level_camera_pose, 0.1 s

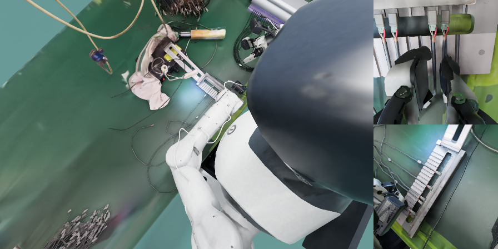R 258 716 466, -83 55 -13, 10 38 92, 120. L 229 912 271, 22 95 23, 73 0 -68, 8. Camera 940, -1 99 17, 100 1 0
R564679366417555487510538592120 L557728318522595523573500432008

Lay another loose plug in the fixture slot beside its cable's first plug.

R564679367417555487510538592120 L556721316521595524575500434007
